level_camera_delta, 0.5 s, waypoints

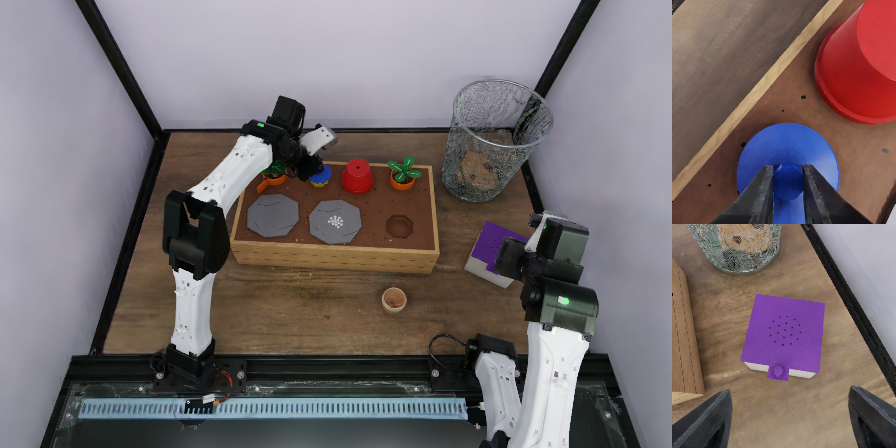R 366 687 358, 25 70 67, 94 -2 -34, 60. L -49 775 649, 46 82 34, 59 1 -81, 15. Camera 938, 0 85 53, 100 0 0

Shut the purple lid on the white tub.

R493492496498494502499 L500504498498500501485
